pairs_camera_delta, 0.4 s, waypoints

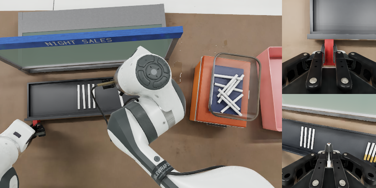R -79 -39 736, -30 1 95, 93 -20 29, 7. L -400 122 816, -5 -19 98, 100 -8 3, 18. Camera 877, 2 -15 -99

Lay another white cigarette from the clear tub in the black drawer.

R: position x=-76 y=-8 z=+66 rotation rx=-3.1 ry=+3.7 rz=+7.9 grip=-6 | L: position x=+0 y=+0 z=+0 grip=-18
